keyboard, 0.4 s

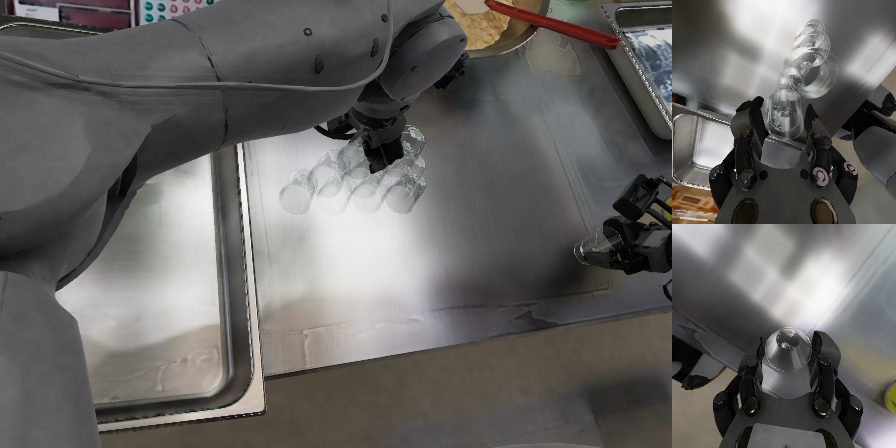R 626 665 320, -36 87 35, 69 0 72, 63. L 188 547 361, 21 97 15, 59 -1 -81, 51. Camera 704, 24 88 41, 96 -26 0

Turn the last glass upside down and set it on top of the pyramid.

R> x21 L> a1 z13
